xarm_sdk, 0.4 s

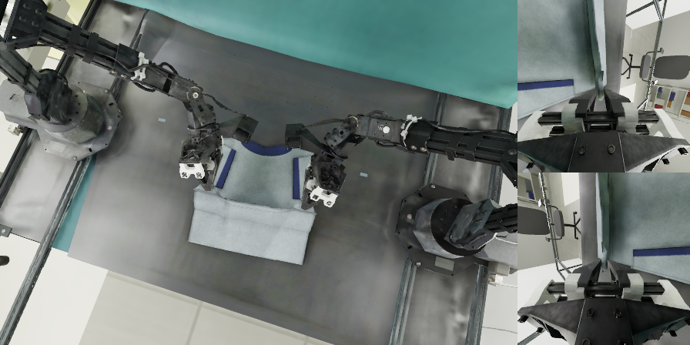R -45 -136 99, -69 21 -69, 71 7 -70, 12. L -68 81 111, -66 -30 -69, -72 -2 69, 11. Camera -167 -59 804, 22 6 -97, 29 -96 1
right.set_servo_cartesian([-45.2, -135.5, 99.3, -134.7, -11.8, 84.3])
right.set_gripper_position(126)
left.set_servo_cartesian([-67.9, 81.5, 110.8, 134.8, -11.8, -76.7])
left.set_gripper_position(119)

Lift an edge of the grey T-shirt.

right.set_servo_cartesian([-33.2, -136.7, 63.2, -128.5, -9.0, 83.0])
right.set_gripper_position(0)
left.set_servo_cartesian([-54.3, 88.7, 64.0, 129.1, -8.5, -75.2])
left.set_gripper_position(0)
